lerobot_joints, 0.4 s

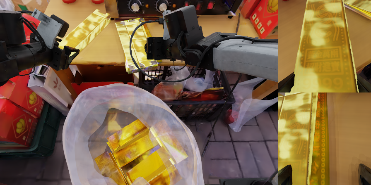R joints 34 109 78 -8 7 22, 455 -74 32, 70 32 -64, 24 -95 -21, 79. L joints -14 85 55 -3 10 17, 419 217 74, 76 -36 -54, -51 -84 -17, 60. Camera 38 6 450, 49 -2 -87, -3 -100 1
{"right_j1.pos": 33.5, "right_j2.pos": 109.2, "right_j3.pos": 77.6, "right_j4.pos": -8.3, "right_j5.pos": 7.1, "right_j6.pos": 21.6, "right_grip.pos": 81, "left_j1.pos": -13.8, "left_j2.pos": 84.7, "left_j3.pos": 54.6, "left_j4.pos": -2.9, "left_j5.pos": 9.5, "left_j6.pos": 17.5, "left_grip.pos": 61}

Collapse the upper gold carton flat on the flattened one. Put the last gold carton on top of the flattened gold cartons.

{"right_j1.pos": 32.4, "right_j2.pos": 104.8, "right_j3.pos": 85.1, "right_j4.pos": -23.1, "right_j5.pos": 7.6, "right_j6.pos": 21.1, "right_grip.pos": 82, "left_j1.pos": -38.1, "left_j2.pos": 86.0, "left_j3.pos": 63.1, "left_j4.pos": -15.1, "left_j5.pos": -26.8, "left_j6.pos": -7.5, "left_grip.pos": 58}
